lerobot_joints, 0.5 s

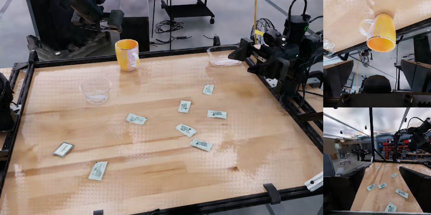R joints 26 0 1 3 10 1, -75 -232 200, -26 96 5, 97 26 -2, 80. L joints 29 87 72 -35 -11 -22, 220 115 200, 46 -47 -75, 60 79 -12, 80. Camera -758 120 616, 78 -15 -61, -18 -98 0
{"right_j1.pos": 25.9, "right_j2.pos": 0.3, "right_j3.pos": 1.2, "right_j4.pos": 2.6, "right_j5.pos": 9.9, "right_j6.pos": 1.1, "right_grip.pos": 100, "left_j1.pos": 29.3, "left_j2.pos": 87.4, "left_j3.pos": 71.9, "left_j4.pos": -35.2, "left_j5.pos": -10.6, "left_j6.pos": -22.2, "left_grip.pos": 100}

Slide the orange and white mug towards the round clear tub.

{"right_j1.pos": 25.9, "right_j2.pos": 0.3, "right_j3.pos": 1.2, "right_j4.pos": 2.6, "right_j5.pos": 9.9, "right_j6.pos": 1.1, "right_grip.pos": 100, "left_j1.pos": 37.8, "left_j2.pos": 108.0, "left_j3.pos": 89.3, "left_j4.pos": -45.2, "left_j5.pos": -6.0, "left_j6.pos": -26.2, "left_grip.pos": 100}
